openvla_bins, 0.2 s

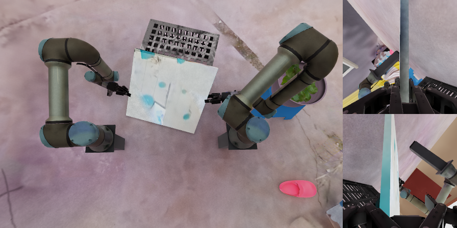R 234 -106 1284, -97 5 25, -21 42 -88, 88. L -320 -153 1413, 91 42 3, 19 -45 87, 19. Camera 1465, 0 -25 -97

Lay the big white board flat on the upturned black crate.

128 129 127 128 128 128 255 128 128 128 128 128 128 1
